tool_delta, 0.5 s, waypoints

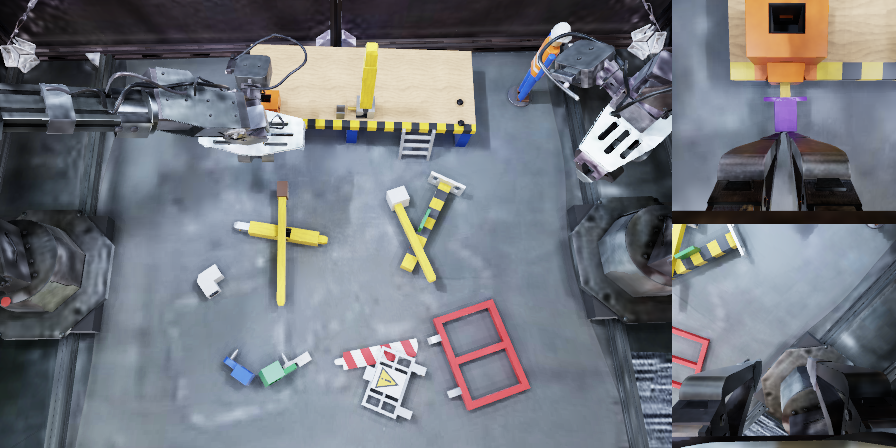R 339 575 273, 0 100 0, 76 0 65, 39. L -116 732 365, 3 96 28, 100 -2 -4, 2. Camera 787, 0 95 31, 100 0 0

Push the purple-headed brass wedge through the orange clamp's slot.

R500500500500500500501 L507502501500500499499
